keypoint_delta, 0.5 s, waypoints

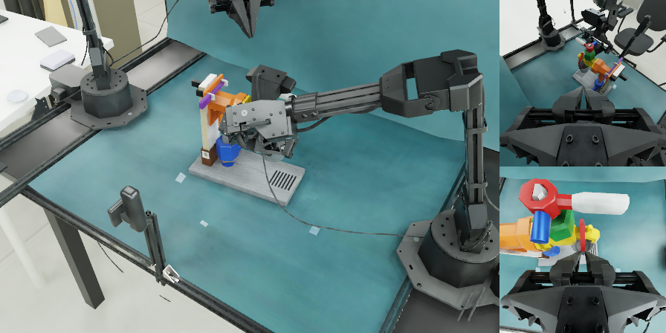R 38 639 758, 29 72 63, 89 4 -46, 7. L -1 505 979, 22 59 -78, -96 -1 -28, 0. Camera 796, 0 69 73, 100 0 0

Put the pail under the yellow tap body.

R500507499508499497495498503
